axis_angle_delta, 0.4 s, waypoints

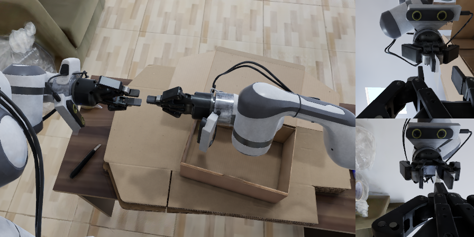R 444 175 316, 0 100 0, 0 0 100, 1. L 445 216 316, 0 -100 1, 0 -1 -100, 43. Camera 59 49 966, 46 6 -89, 14 -99 0

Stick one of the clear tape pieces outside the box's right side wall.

right position: -0.8 -15.2 0.2; rotation: -0.99 0.08 -0.11 17.0; gripper: 0.0
left position: 0.3 15.6 -2.6; rotation: 0.91 -0.39 -0.16 0.7; gripper: 4.1
